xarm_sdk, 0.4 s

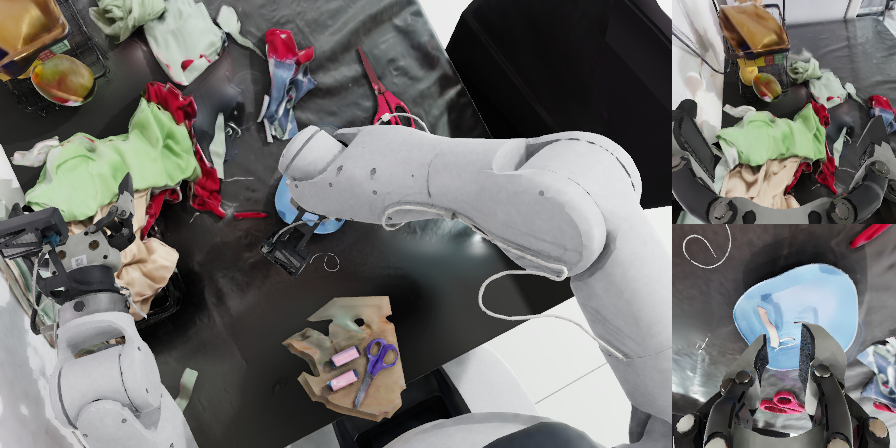R 441 -26 68, -1 9 -100, 90 44 3, 26. L 557 238 320, 95 -16 -26, -16 -99 1, 121. Camera 302 11 1107, 9 -5 -99, -45 -89 0
right.set_servo_cartesian([440.7, -25.7, 67.9, 178.2, -4.7, 116.1])
right.set_gripper_position(183)
left.set_servo_cartesian([556.8, 238.2, 319.7, 178.9, -75.1, -8.2])
left.set_gripper_position(850)

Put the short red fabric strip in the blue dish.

right.set_servo_cartesian([453.1, 0.8, 68.9, 177.6, -8.5, 100.1])
